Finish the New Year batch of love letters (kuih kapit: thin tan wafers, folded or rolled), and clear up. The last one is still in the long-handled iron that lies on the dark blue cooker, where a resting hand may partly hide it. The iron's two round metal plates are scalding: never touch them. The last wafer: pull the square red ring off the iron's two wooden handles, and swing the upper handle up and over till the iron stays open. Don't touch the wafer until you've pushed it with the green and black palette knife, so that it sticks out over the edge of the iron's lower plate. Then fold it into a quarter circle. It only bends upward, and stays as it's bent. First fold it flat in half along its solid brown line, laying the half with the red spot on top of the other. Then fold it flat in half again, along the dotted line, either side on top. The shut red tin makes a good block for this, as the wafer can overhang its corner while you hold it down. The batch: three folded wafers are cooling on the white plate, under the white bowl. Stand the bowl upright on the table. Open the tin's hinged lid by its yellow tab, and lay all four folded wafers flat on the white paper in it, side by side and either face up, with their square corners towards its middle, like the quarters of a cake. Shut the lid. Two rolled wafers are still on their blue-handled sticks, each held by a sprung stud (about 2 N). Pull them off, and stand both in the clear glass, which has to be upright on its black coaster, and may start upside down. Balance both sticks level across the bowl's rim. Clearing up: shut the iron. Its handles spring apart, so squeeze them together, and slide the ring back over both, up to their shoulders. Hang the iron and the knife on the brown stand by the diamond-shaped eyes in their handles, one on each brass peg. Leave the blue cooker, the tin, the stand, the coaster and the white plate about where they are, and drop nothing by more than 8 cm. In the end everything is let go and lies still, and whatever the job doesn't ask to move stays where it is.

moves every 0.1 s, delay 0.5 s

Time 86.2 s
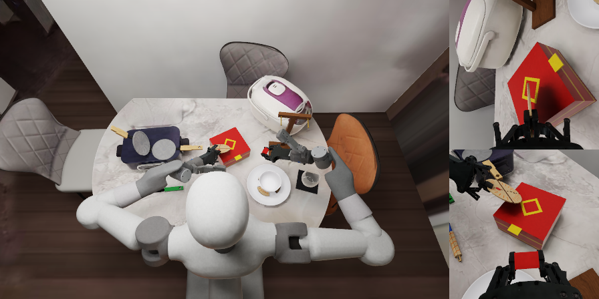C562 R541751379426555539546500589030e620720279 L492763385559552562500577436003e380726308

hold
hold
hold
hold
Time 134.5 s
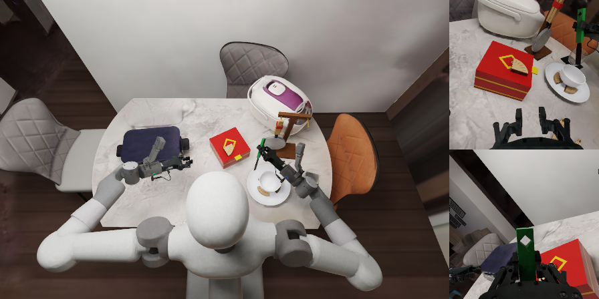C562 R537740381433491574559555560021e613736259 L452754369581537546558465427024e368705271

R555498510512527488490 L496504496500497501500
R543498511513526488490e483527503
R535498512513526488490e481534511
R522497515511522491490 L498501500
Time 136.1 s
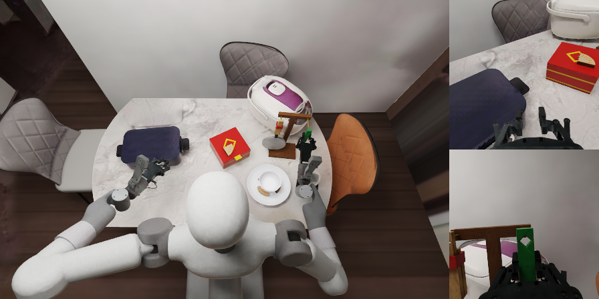C562 R590739397510466593599500489021e596757256 L425754368547534582587500451023e373686254

R499500506499502501490
R499500508
R499499509
R500501510
R501501510
R500501511
R500500511
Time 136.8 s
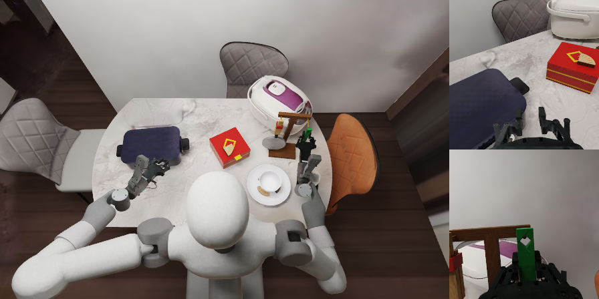C562 R590738399512466593599500487021e596758258 L425754368547534582587500451023e373686254

R500501510
R500501509
R500504506
R500505503
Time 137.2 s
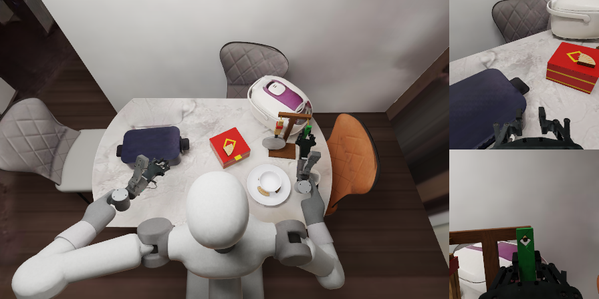C562 R591738403512466593599501487021e595759261 L425754368547534582587500451023e373686254

R499504501
R499502500
hold
hold
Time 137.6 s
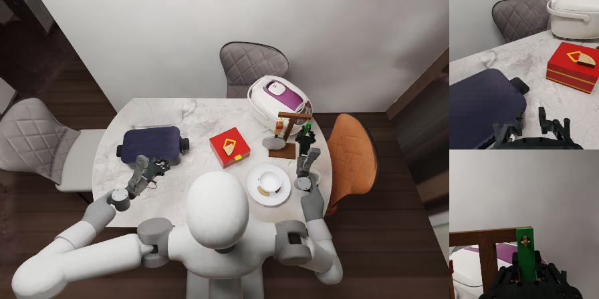C562 R591739406512466593599501487021e595760265 L425754368547534582587500451023e373686254

R499501500500500500526
R499501500500500500526
R500501500500500500520
R500501500500500500505
R498501484
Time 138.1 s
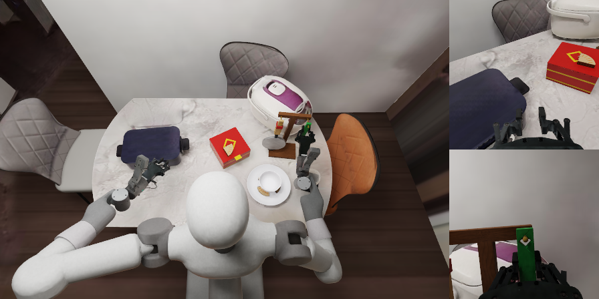C562 R591739407512466593599501487021e595761265 L425754368547534582587500451023e373686254

R496500469
R496502464499497497500
R497502466499494495500
R496506478497485488500
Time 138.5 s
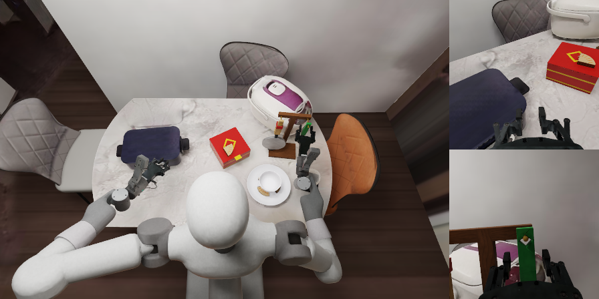C562 R591740407512466593599501487045e595760264 L425754368547534582587500451023e373686254

R495509489495477482500e528464490
R496511494494474481500e529463502
R495511494494473483500
R490510492494472485500
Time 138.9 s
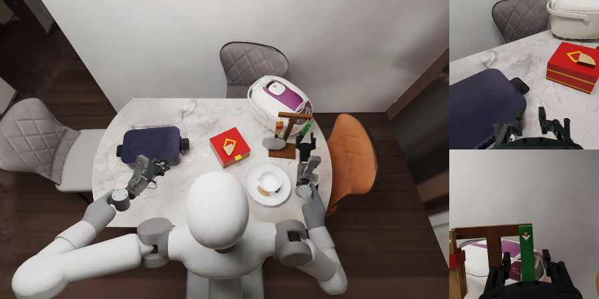C562 R590739396509466593599499490045e597756256 L425754368547534582587500451023e373686254

R487509491493472486500
R481507487491471488495
R478503485489471489495
R473502479487471490494
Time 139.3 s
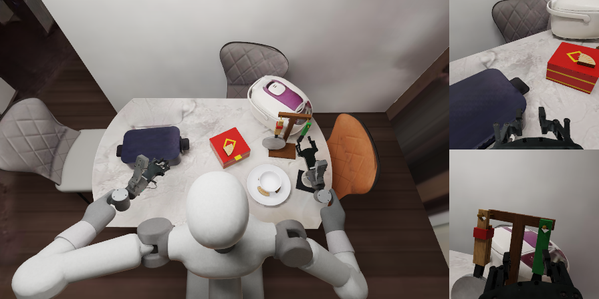C562 R586742391470474592594477525045e607743252 L425754368547534582587500451023e373686254

R471500475486472491500e510471527
R468502468483473491495e507470523
R467502464482475491500
R468513456480478488494
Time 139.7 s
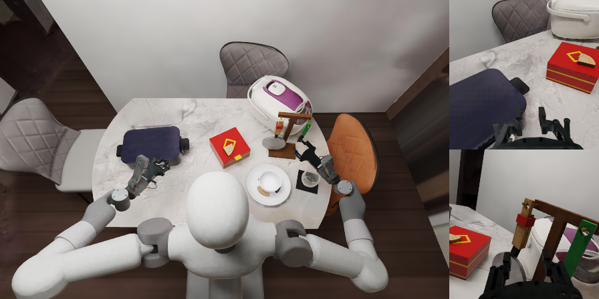C562 R578746385431493572570468564043e616729261 L425754368547534582587500451023e373686254

R471523450478480485500
R481536451482487484500
R490547455488493481500
R497550462496500481500
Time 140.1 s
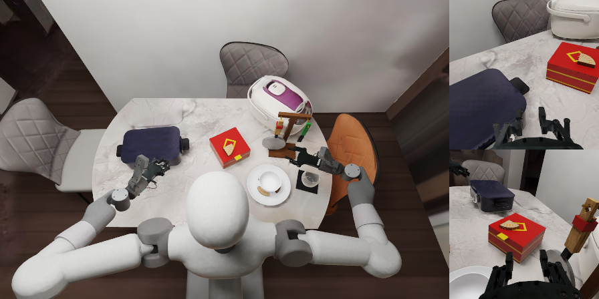C562 R565747374409515538534480592037e620717271 L425754368547534582587500451023e373686254

R500550467502503479500
R498539474509506481500e488516452
R494527478513506483500e486507451
R495514485507503490500
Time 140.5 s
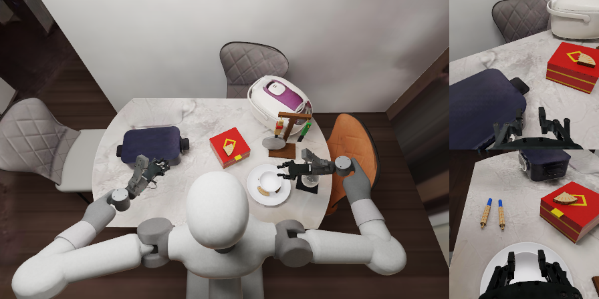C562 R556760355410543508510503599033e620714271 L425754368547534582587500451023e373686254

R496503492
hold
hold
hold
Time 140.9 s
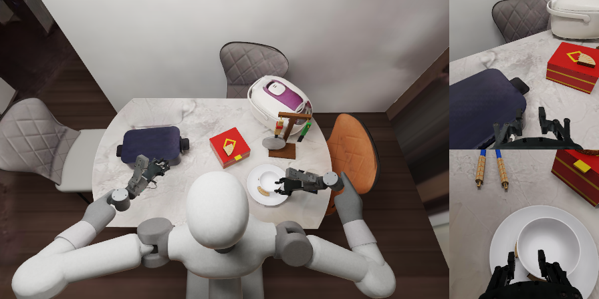C562 R556778344428567516515492599033e616724255 L425754368547534582587500451023e373686254

R493508502
R487516505
R482519505
R482519504
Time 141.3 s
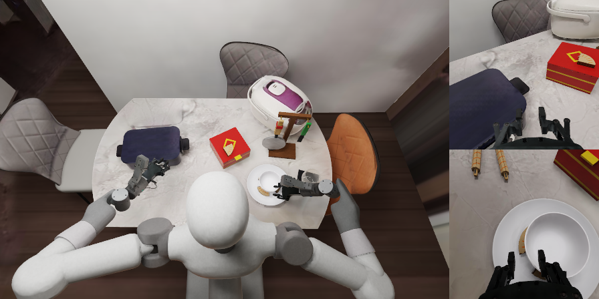C562 R555780341432570520516488598033e614724249 L425754368547534582587500451023e373686254

R486514502
R490510501
R495504502500500501467
R498501501500500501467
R500500501500500500480
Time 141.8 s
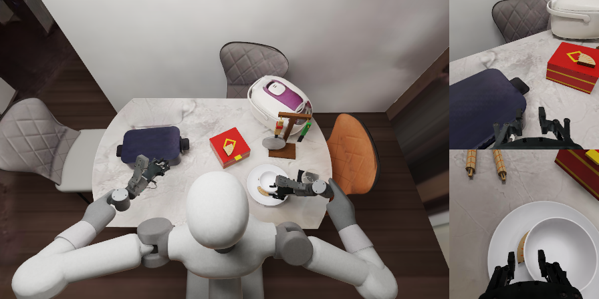C562 R550786343432570521517488598033e616722253 L425754368547534582587500451023e373686254

hold
hold
hold
hold
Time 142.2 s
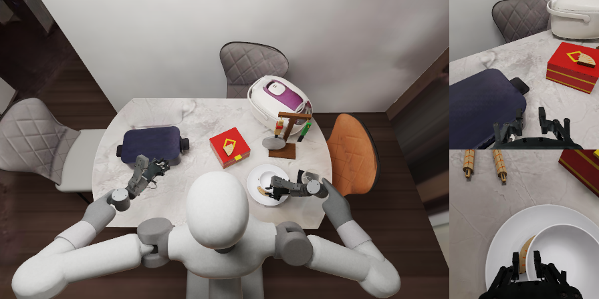C562 R547789344432570520517488598012e618721257 L425754368547534582587500451023e373686254

hold
R500485500
R500470500
R488475510512497506498
R477487519523493511498
R460494519517493510498
R447494520509495506498
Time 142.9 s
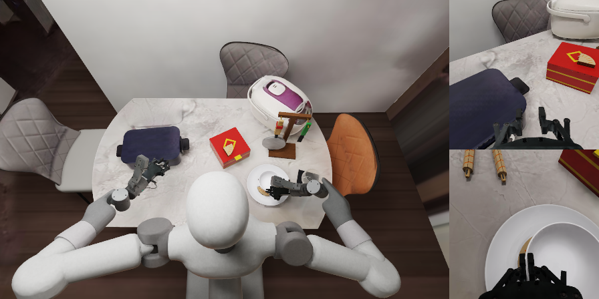C562 R547788344432571520517489598003e617722257 L425754368547534582587500451023e373686254

R438489513503495502498
R438486506499495500498e492535537
R432480504497496499498e478571529
R421472503497497501498e467578539
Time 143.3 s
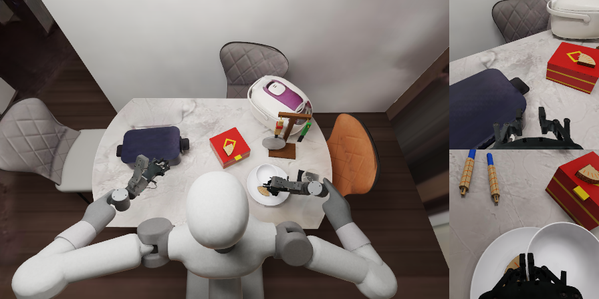C562 R540780349425559528513471595003e617723257 L425754368547534582587500451023e373686254

R422469500496497501498
R430477498494498499498
R431483498494498499498
R431489498493499498498
